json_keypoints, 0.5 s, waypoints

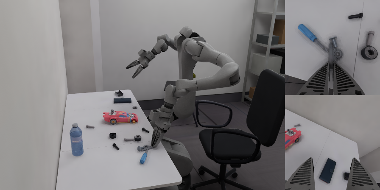R 375 -270 272, 77 1 -64, 32 -87 37, 119. L 278 439 20, 34 14 -93, 39 -92 0, 11. Camera 485 1786 829, -10 -93 -34, -99 10 0
{"right": {"points": [283.1, -270.7, 348.6, 353.5, -209.4, 246.2, 397.3, -330.5, 297.6]}, "left": {"points": [237.2, 421.5, 131.1, 284.1, 424.4, 19.6, 271.9, 452.8, 19.6]}}

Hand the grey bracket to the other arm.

{"left": {"points": [223.5, 415.9, 147.5, 268.4, 424.2, 36.1, 260.3, 443.2, 36.1]}}
